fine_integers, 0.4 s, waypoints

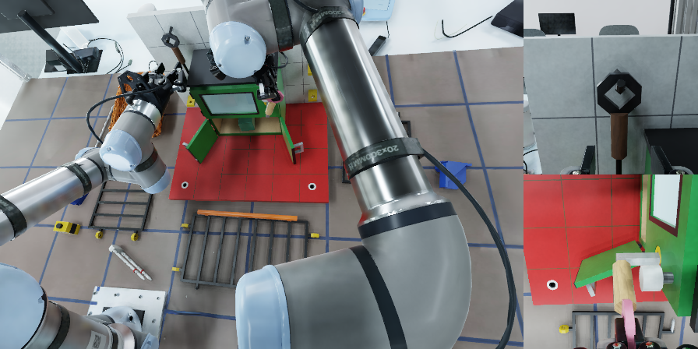R 603 -106 331, 1 -19 -98, 100 0 1, 7. L 682 177 364, 97 -2 -26, -3 -100 0, 46. Camera 160 -198 895, 37 18 -91, 7 -98 -16
60289,-10576,33060,21137,21161,-1995,657,68220,17693,36379,24778,-322,19066,4634

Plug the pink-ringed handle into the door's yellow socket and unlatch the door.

60239,-7188,33550,18808,18977,-5496,35,68149,17670,36372,24787,-356,19054,4576
